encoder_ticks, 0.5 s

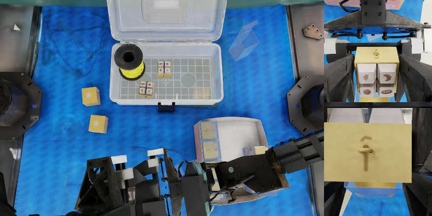R joints 28 20 20 26 -45 -21, -215 84 225, -16 99 2, 99 16 3, 51. L joints -35 7 -11 21 72 -47, -211 37 287, 7 -50 -86, -99 -15 0, 41. Camera -138 10 678, 20 0 -98, 1 -100 0
2364,2280,2275,2345,1541,1808,51,1652,2125,1928,2292,2863,1517,41

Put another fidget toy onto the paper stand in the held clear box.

2364,2280,2275,2345,1541,1808,40,1638,2101,2009,2295,2823,1482,30
